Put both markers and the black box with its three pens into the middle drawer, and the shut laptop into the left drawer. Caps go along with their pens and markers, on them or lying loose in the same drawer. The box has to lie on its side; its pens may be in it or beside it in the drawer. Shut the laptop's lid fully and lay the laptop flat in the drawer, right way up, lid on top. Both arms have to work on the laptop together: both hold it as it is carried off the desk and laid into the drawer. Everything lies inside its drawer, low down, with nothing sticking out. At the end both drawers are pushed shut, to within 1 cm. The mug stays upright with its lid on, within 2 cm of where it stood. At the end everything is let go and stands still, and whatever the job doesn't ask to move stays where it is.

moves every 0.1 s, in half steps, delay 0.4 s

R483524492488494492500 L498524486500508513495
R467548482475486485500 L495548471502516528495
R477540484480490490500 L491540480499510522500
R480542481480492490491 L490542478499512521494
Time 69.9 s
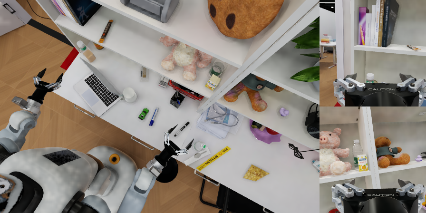C577 R536704268566491574575510434101e444729133 L362712356527512595596493474102e292717204

R467550480475486485492 L495548469502518528495
R477540484481490491494 L491542480499510521500
R479542483480492490494 L493540479499510521494
R469548481475488483495 L494548472502516528495
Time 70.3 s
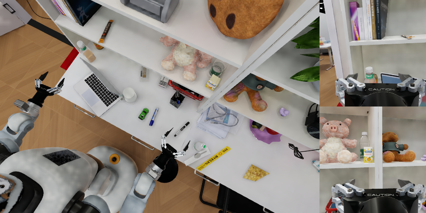C577 R531711266560495580579496439100e444722126 L362718351533516593594506466097e287709201

R477540484482490491500 L493540479499512521500
R478540481481490491494 L492542477499512521494
R468550479474486486495 L493548470502516528495
R477538484482490489500 L492540477500510520500
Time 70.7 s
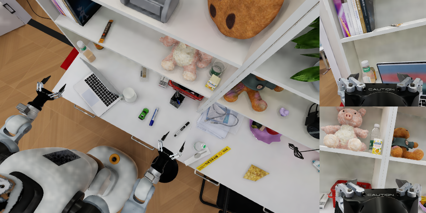C577 R525719264554502584583480448091e444714119 L362727346539521590588522457090e283700199

R477540484482490489495 L494540478499512521494
R467552480474488486495 L496550469500518529494
R477540484481492491500 L494540478500512520500
R475538485482490491494 L494540478500512520494
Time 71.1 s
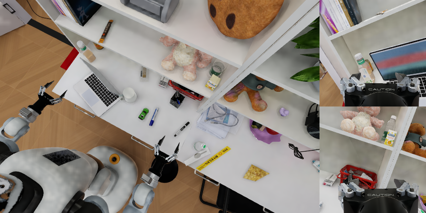C577 R519727261547511588584466459085e445705113 L361735341543527586578536449084e279692199

R465548481475486485495 L495550469500518529495
R475538483481490491500 L495540476498512519500
R474540486481490491495 L495538476498512519494
R467548482475486483495 L495550469500516529495
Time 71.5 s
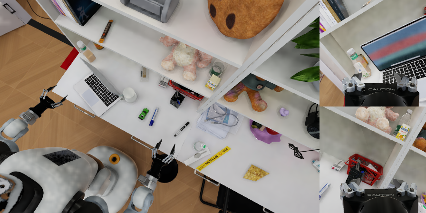C577 R514735258542519589583454470080e446699110 L360743336546534582567548443078e277686200

R474538486482490491500 L495540476500512520500
R473538484482490491494 L495540476499512518494
R465550481474486486495 L492552468500516529495
R474538486481490491500 L493540477499510521500
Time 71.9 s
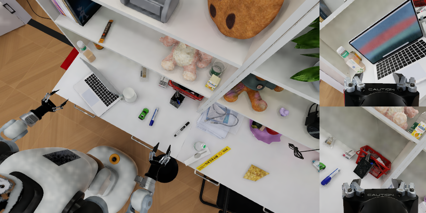C577 R509744255537529588580442486073e449693108 L360752331548541577551558437071e274682202

R470536488482490491495 L497538475499512518494
R462550480475486485495 L495550469502518528494
R469536486483490492500 L493540477499512521500
R472536487483490492494 L495538476498510519494
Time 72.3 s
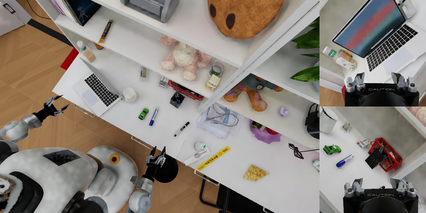C577 R503753251533540586575434501067e452688107 L359761326548549573535565433065e271678206

R465550481475486485495 L492550468500516529495
R470536488482490491500 L496538473499512518500
R468536488481490493495 L496540473499512518494
R465548481474486486500 L494552468500516529495
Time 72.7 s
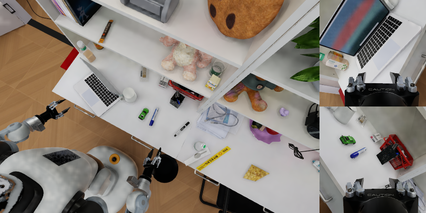C577 R498761248531548582569429516062e455685107 L358769321546556569519570431059e269676210

R471532489482490491500 L497538475499512521500
R469532490483490492494 L500536476499512518494
R464546484475486485495 L494550472502518528494
R471534489485488492500 L497538475498512519500
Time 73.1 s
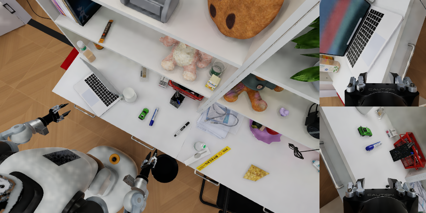C577 R492770245529558576560427533056e460684107 L356778316542563565499572431052e267674216

R470530492486490493495 L499532478499510516494
R475538485482490489495e501524506 L497536479500512520495
R470536488482490491500e489530505 L499538474500512520500
R486522493491496495500 L498522486501508511500e505518496
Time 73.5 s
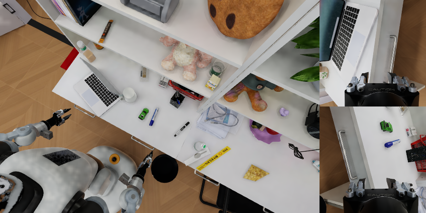C577 R486778242529566569550428548050e466684109 L355787310538569561481571432046e265675224

R488518497492496497495 L501510493e506516475
R488520492491496495495e476522500
R486518493491494495500e463524495 L500498504
R489516494492498497500
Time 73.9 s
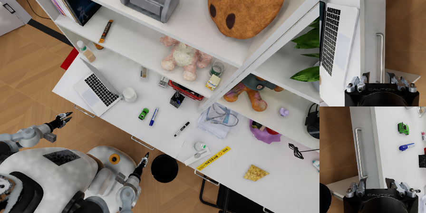C577 R481784239529572563542431559045e467688110 L354793306533574559467568434041e265677229

R492512497494498496500 Le508512474
R492512497494496496500e466518498 Le510514469
R491514495494496496500e454518495
R496512495495500498500
